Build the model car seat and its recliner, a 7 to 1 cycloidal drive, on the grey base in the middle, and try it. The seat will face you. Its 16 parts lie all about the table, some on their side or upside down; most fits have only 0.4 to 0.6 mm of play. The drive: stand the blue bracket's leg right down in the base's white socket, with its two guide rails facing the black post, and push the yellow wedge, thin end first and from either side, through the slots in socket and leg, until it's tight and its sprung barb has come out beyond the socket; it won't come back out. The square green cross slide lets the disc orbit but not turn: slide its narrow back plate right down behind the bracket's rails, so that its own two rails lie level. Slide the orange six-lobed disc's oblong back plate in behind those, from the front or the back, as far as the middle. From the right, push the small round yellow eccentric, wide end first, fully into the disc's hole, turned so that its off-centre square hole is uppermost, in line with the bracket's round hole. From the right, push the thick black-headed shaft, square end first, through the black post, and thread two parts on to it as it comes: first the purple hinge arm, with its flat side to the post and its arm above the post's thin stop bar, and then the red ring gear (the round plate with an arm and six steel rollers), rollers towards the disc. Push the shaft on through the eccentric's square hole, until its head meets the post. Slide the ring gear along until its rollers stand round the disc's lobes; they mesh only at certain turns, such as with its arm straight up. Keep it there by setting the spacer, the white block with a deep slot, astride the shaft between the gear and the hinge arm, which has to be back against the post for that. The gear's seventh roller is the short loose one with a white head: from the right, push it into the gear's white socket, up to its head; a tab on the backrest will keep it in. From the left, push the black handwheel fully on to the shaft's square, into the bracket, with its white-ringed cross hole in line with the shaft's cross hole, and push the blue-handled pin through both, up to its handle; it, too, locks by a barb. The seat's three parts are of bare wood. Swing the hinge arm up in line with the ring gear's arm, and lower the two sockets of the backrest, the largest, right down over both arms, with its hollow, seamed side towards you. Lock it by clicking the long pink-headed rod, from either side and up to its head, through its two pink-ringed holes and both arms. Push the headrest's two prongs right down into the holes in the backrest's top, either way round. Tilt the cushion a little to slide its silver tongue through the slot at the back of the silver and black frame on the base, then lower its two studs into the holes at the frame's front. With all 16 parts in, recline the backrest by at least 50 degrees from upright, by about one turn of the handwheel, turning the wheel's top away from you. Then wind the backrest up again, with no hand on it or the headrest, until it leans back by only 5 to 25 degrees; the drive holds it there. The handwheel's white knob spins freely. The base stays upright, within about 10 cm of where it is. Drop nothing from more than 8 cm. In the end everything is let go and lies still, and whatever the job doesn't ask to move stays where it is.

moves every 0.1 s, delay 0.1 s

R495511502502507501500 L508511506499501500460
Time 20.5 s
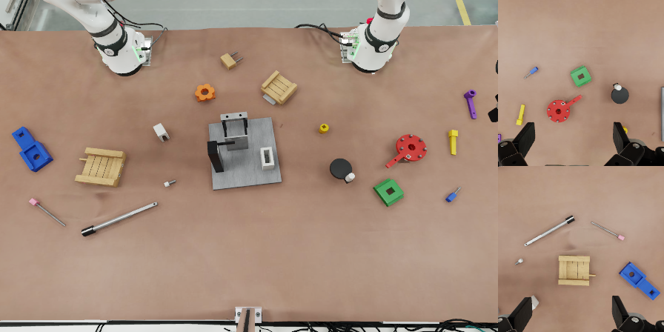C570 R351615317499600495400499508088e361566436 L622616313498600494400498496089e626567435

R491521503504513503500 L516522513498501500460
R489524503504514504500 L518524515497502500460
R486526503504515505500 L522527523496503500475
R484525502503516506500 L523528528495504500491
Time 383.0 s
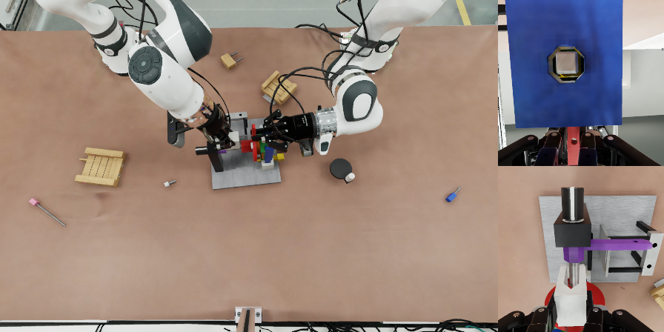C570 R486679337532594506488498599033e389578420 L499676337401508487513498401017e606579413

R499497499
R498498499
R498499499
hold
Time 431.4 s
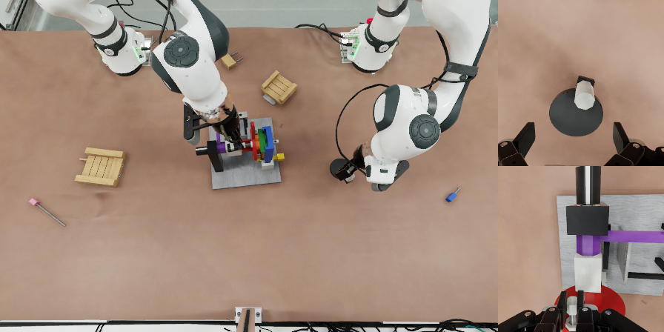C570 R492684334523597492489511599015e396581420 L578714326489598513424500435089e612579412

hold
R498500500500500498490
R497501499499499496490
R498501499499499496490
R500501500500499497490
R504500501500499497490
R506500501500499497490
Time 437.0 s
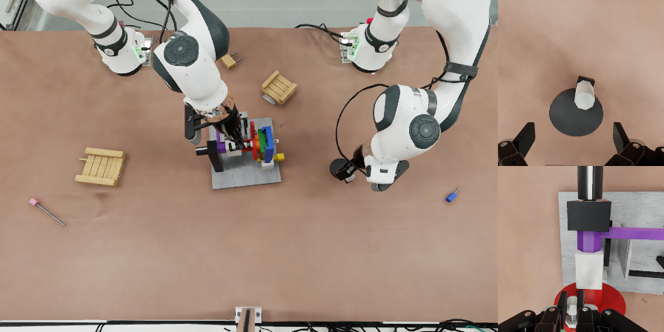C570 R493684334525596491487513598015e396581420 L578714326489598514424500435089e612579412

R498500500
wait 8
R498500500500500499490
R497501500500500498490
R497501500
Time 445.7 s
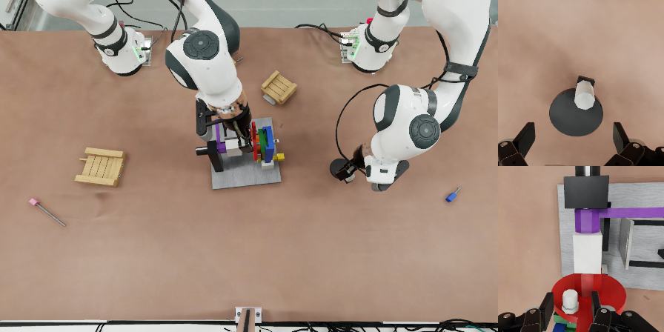C570 R499684335521597489488513598046e400583420 L578714326489598513424500435089e612579412

R492499498
R493499498
R493499499
R494499500
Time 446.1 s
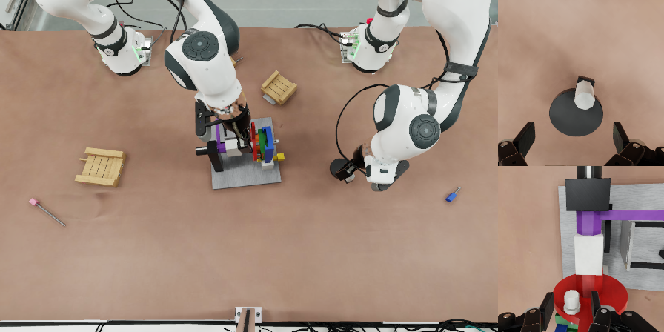C570 R498684335521597489488514598046e400583420 L578714326489598513424500435089e612579412

R495499501
R496499502
R495485505
R493472507
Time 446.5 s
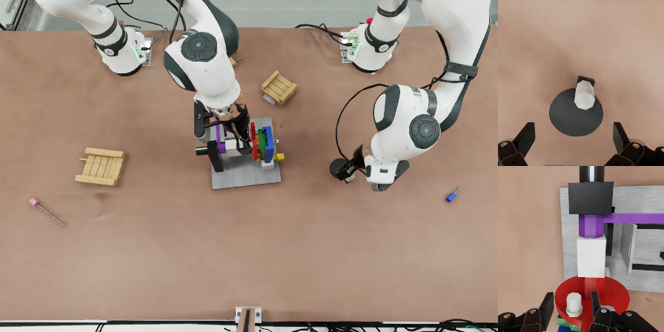C570 R497684334521597489488514598046e399583420 L578714326489598513424500435089e612579412

R478470507501500499500
R464472507502500497500
R455481507503499497500
R446492508504499496500
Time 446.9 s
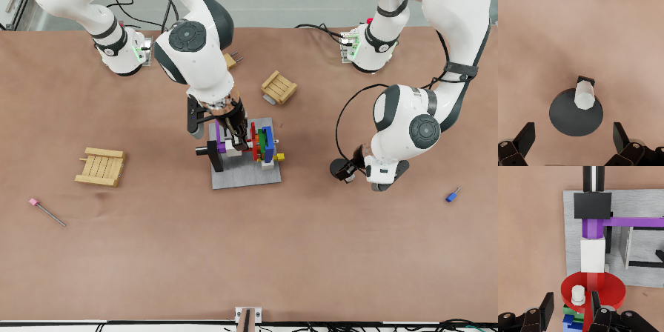C570 R494677334523597489488514598046e396580422 L578714326489598513424500435089e612579412

R445498509504499496500
R448501510503499496500
R450502510502500495500
R451503510501500495500
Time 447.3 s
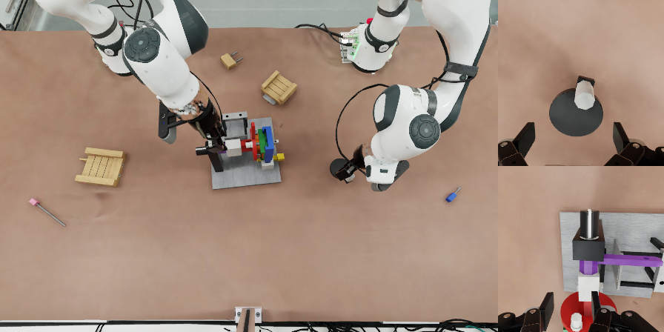C570 R478676333527596495487509599046e388575425 L578714326489598513424500435089e612579412

R453503510501500495500
R457504509501500496500
R464503509500500496500
R470503508500500497500
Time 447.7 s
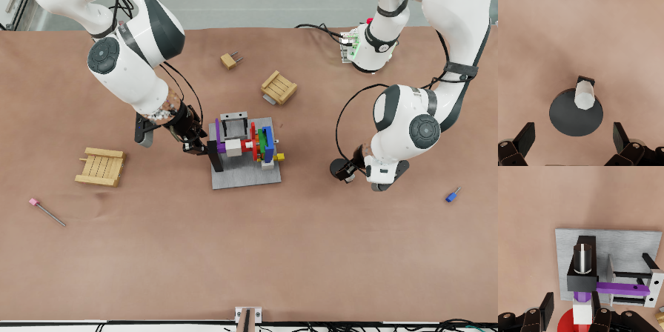C570 R465678333532595497487507599046e382571428 L578714326489598513424500435089e612579412

R476503507
R481502507499500498500
R489504506
R494505506
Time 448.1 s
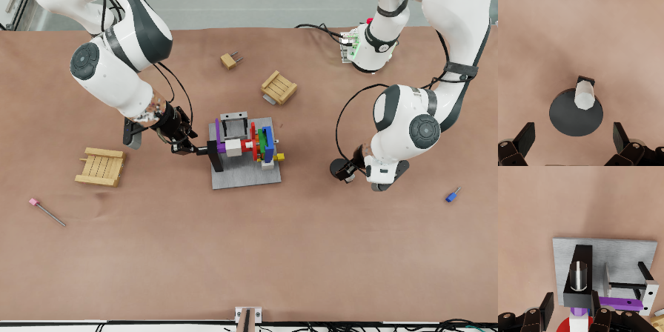C570 R459679334534594498486506599046e380570430 L578714326489598513424500435089e612579412

R497507505
R499507504
R501508504
R502508503
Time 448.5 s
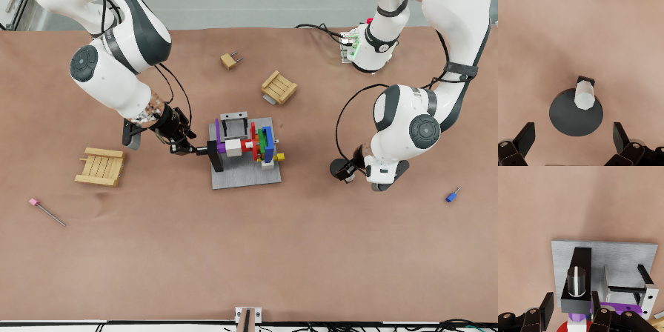C570 R458681334534594498486507599046e379570430 L578714326489598513424500435089e612579412

R502507503
R503505502
R503504502
R503504502
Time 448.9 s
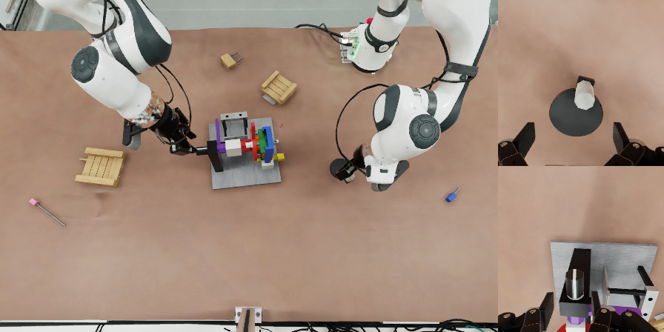C570 R457682335534594498487507599046e379570430 L578714326489598513424500435089e612579412

R503504502
R503504502
R503503502
R502502501
hold
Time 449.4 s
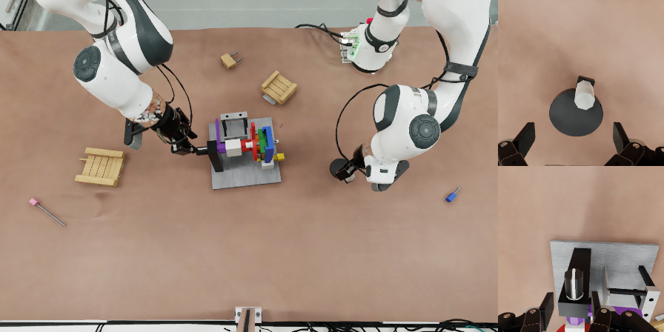C570 R458683335534594497487508599046e379570430 L578714326489598513424500435089e612579412

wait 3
R501504499 L499503501
R502508498501501501500 L498506501
R503512498 L498509501
R504514498 L497512501
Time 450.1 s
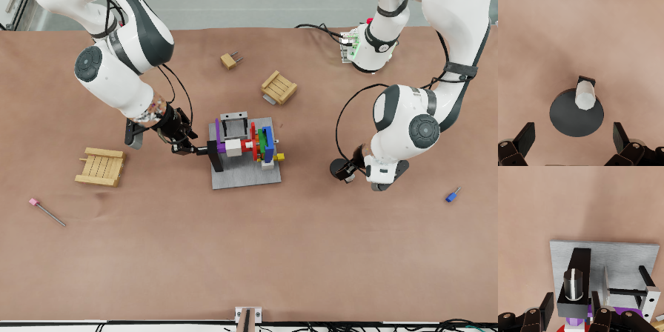C570 R458684335534594497487508599046e380570430 L578715326489598513424500435089e612579412

R505514497 L497514500
R506514497 L496516499
R506511497 L496517498
R506509497 L496519498
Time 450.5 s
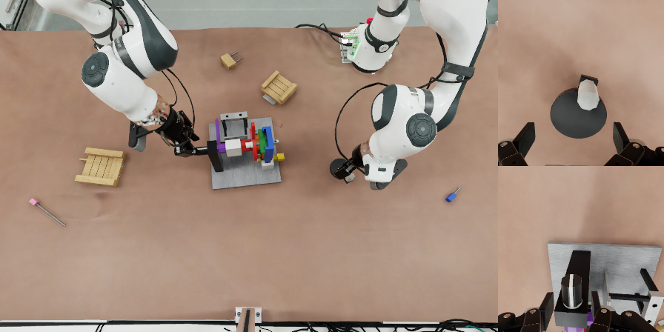C570 R459688335534594497487507599046e381571428 L578717328489599513424500435089e611579412

R506508497 L496520497
R506507497 L495521497
R506508497 L495519497
R506509497 L495518497
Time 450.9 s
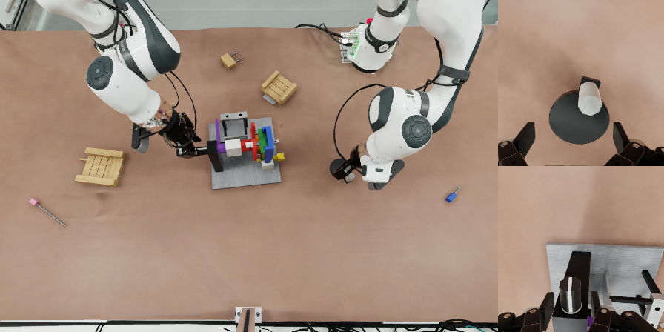C570 R459690335533594497487507599046e382572427 L578720328490599513424500435089e611580411

R507510497 L495516497
R507510496 L495514497
R507508496 L495513496
R507508496 L495514497
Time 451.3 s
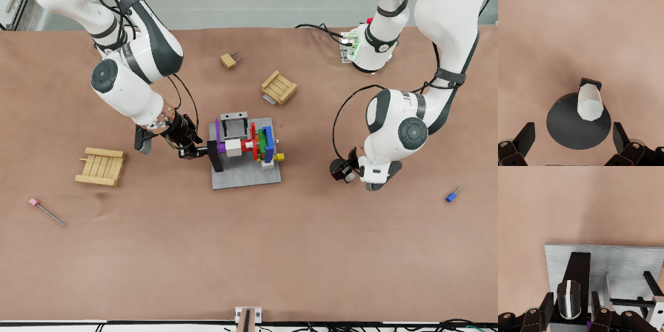C570 R460692335533594497488507599046e383573426 L578722328490599513424501435089e610581410

R507508496 L495516497
R507506496 L495515497
R506504496 L495514497
R505502496 L495512496
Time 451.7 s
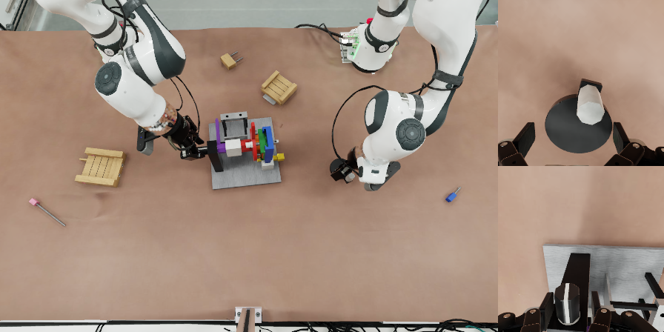C570 R461694335533594497488507599046e384573425 L578724329490599513424501435089e610581409

R505501495 L496510496
R505500495 L496509496
R504500496 L496509496
R503501497 L495508496
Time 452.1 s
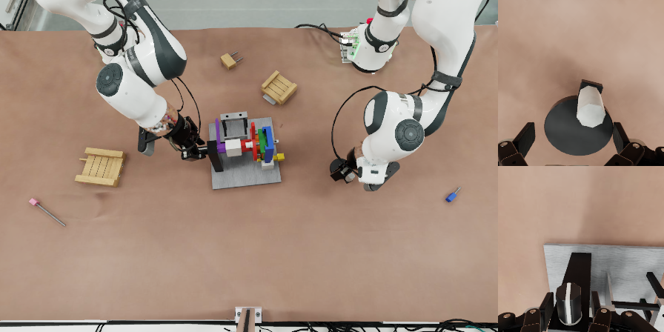C570 R462695335533594497488507599046e384574424 L578725329490599513424501435089e610582408

L495506496
L496503495
L497500496
R499499502 L499499497
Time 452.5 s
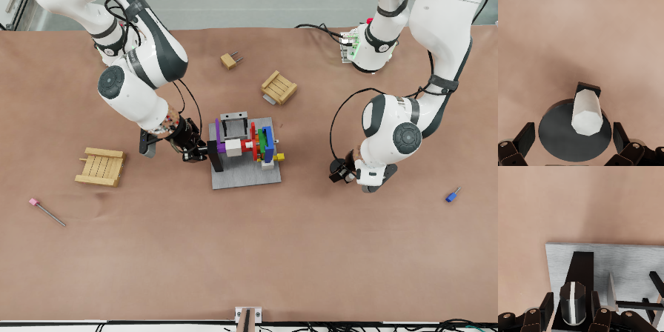C570 R462695334534594497488507599046e384574423 L577727328489599513424501435089e609583407

R499499502
R499499502 L501498501
R499499502 L501499502
R499499502 L501499503
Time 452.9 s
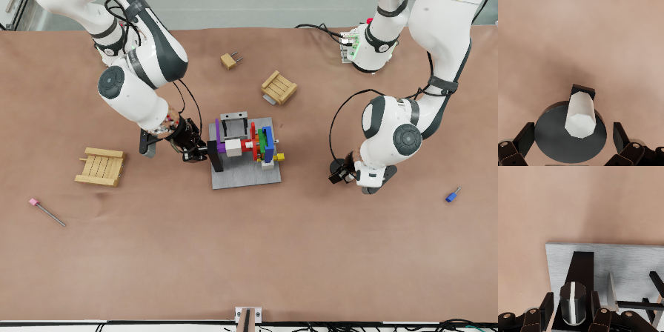C570 R462695334534594497488507599046e384574423 L576727327489599513424500435089e609584406

R499499502 L501499503
R499499502 L501499503
R499498502 L501499503
R499498501 L501499503
R499498501 L501499502
R499498501 L501499502
R499498501 L501499501
R499498501
R499498501 L501498501
R499498501 L501498501
R499498501 L501498501
R499498501 L501498501
R499499501 L501498501
L501498501
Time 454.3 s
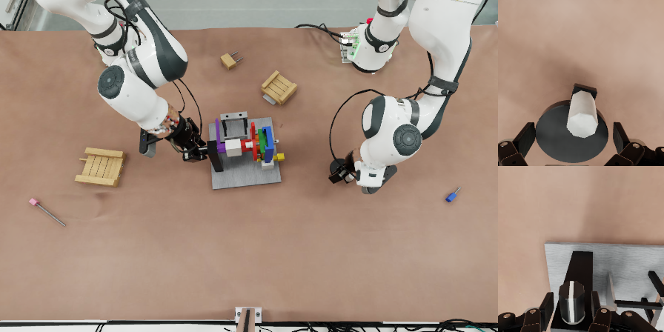C570 R462695334534594498488507599046e384574423 L576727327489598514424500435089e609584406

L501498501
L500498501
hold
hold
hold
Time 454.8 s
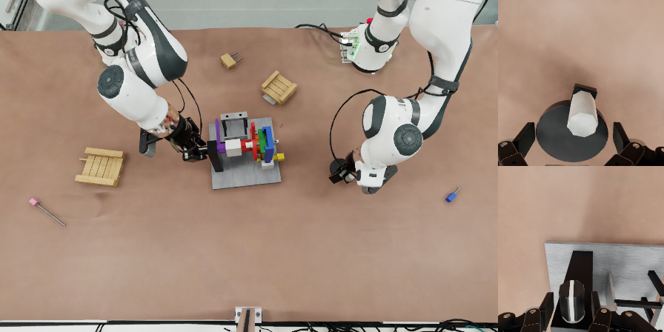C570 R462695334534594498488507599046e384574423 L576726327489598514424500435089e609584407

hold
hold
hold
hold
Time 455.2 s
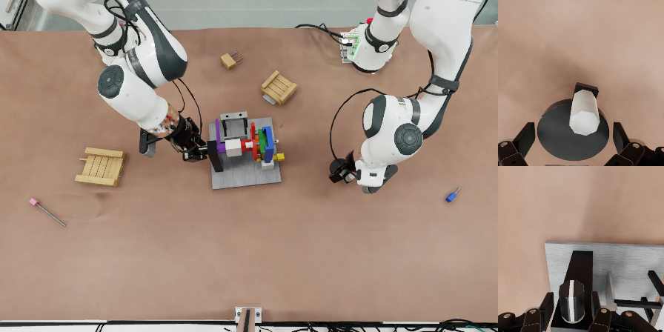C570 R462695334534594498488507599046e384574423 L577726328489598514424500435089e609583407

hold
R499500500500500500460 L500501500500500500460
R499499500499500500460 L500501500500500500460
R499499499499500500460 L500501500500500500460
R499499500500500500472 L500501500500500500460
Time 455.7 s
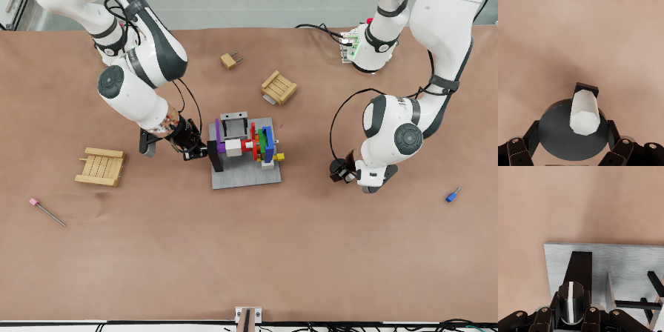C570 R462695334534594498488507599027e384574423 L577726328489598514424500435076e609583407

R500499500500500500473 L500501499500500500460
R500499500500500500473 L500501499500500500460
R500499500500500500473
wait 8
R501500500502500500490 L499485500
R502500501504500500490 L498471500
R502500501504500500490 L498471500
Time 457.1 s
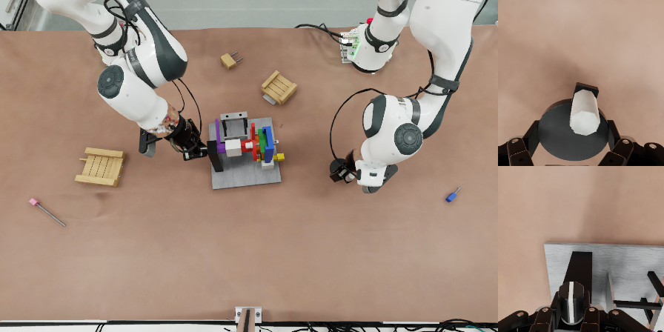C570 R462695334534594498488507599027e384574423 L576726328489598514424500435076e610583407

R503501501506501500490 L493469502497501507490
R504502501508501500490 L490471504495502514490
R504502501508501500490 L486475508494503520490
R504502500507501501490 L487478510493503523490
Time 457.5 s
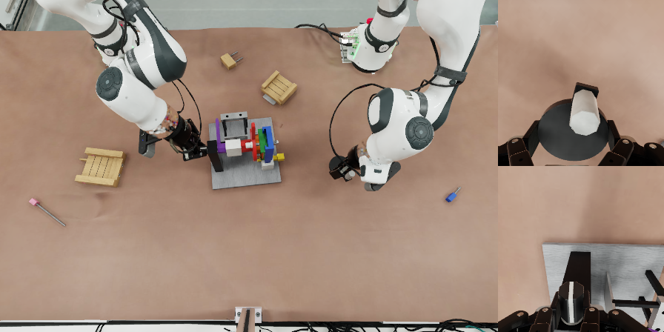C570 R462695335534594500488504599027e384574423 L573718328480597512423492436076e612580411

R504502500505501501490 L487479510492503523490
R504502500504501501490 L486480510491504522490
R504502500504501501490 L484480510491503522490
R504502500504501501490 L483481510491503522490
